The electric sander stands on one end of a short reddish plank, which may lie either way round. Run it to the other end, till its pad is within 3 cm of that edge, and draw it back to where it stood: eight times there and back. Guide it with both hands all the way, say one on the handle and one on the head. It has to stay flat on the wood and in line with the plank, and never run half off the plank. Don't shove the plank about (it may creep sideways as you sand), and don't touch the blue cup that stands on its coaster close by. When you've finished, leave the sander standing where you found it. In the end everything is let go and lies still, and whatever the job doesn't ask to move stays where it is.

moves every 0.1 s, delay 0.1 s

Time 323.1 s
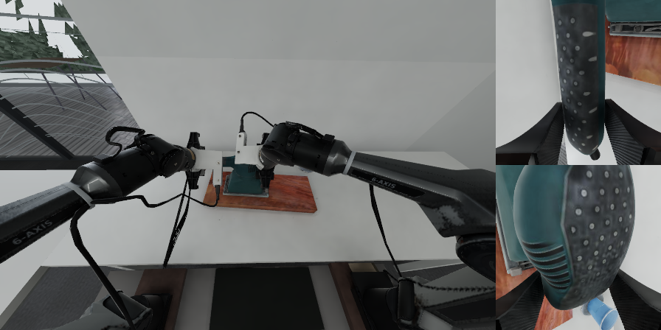C546 R519588334498584554503446584063 L468585334504575566501566425037

R533501494 L519498499499497505490
R538501493 L525498499499496505490
R528500495 L515498501500496506490
R528501495 L514498502500496506490
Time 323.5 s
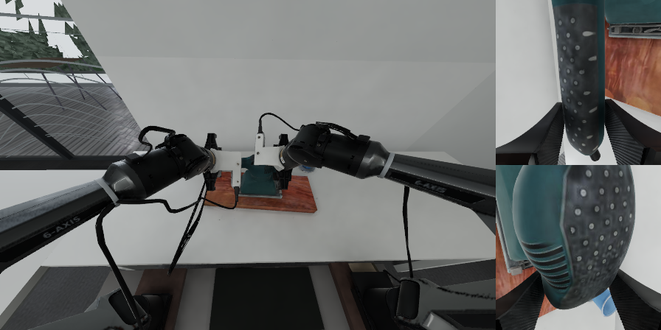C546 R532587332498584554503446584062 L480585333505575565502565424037

R530501495500500503490 L516497502500496507490
R535501494500500503490 L521497502501496507490
R525501495 L511498503501495507490
R524500496500499503490 L510497504501495507490
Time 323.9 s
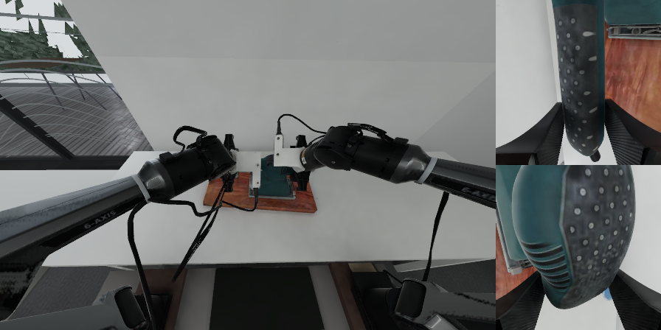C546 R545587331499584554503446584062 L493585331506576565501565424037

R527500497499499504490 L513497504501495508490
R532500497500499504490 L518496504501495508490
R521501497500499504490 L508496506502495508490
R520500498500499504490 L507496507503495509490
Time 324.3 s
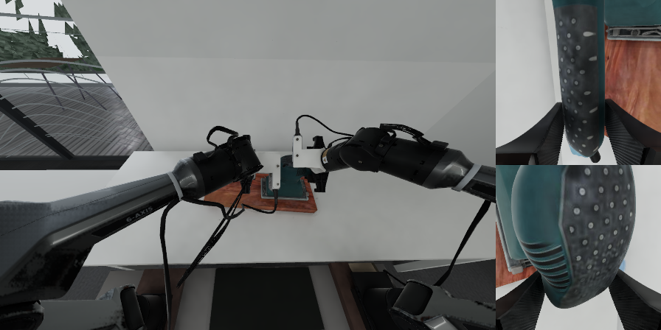C546 R558587330499584554503446584062 L506585330507576564502564423037

R521501499500499504490 L508496507503494509490
R498500501500498504490 L484496510503494509490
R473500503500499505490 L458497513503495509490
R452500505500499506490 L436497516503495510490
